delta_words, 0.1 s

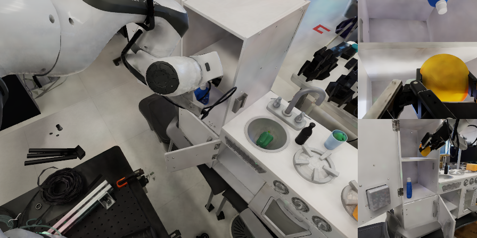R 98 524 593, 38 58 72, -83 -13 54, 57. Camera 987, 0 80 60, 100 0 0

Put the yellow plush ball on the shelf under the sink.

R left 14 up 5 near 18 tipaway 1 ccw 1 tipleft 1 close 41
